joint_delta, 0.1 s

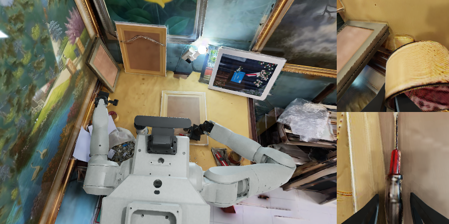R joints -33 -61 71 108 -20 -29 36, 415 -151 36, 5 50 -86, 99 -10 0, 41. L joints 4 20 10 -97 -91 -12 57, 630 481 142, 68 27 -68, -73 26 -63, 9. Camera -123 -29 1325, 49 3 -87, 7 -100 1

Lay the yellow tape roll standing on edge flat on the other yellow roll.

R500500500500500500500501 L498521472480498457560493
